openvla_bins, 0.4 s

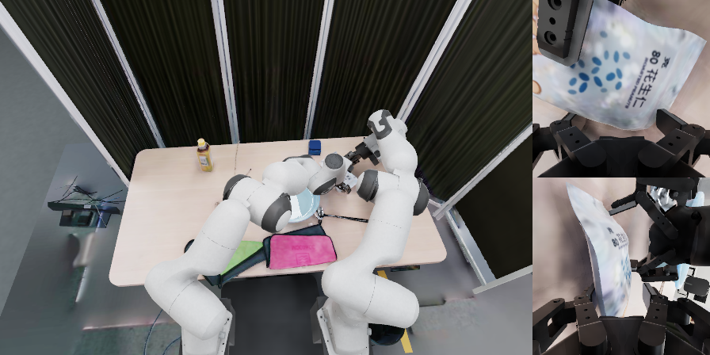R 355 -50 1383, -76 57 31, -48 -18 -86, 52. L 332 39 1388, 23 31 92, 76 54 -37, 85. Camera 1186, -1 -56 -83

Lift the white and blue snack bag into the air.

126 132 133 128 128 128 123 128 128 127 128 128 128 255
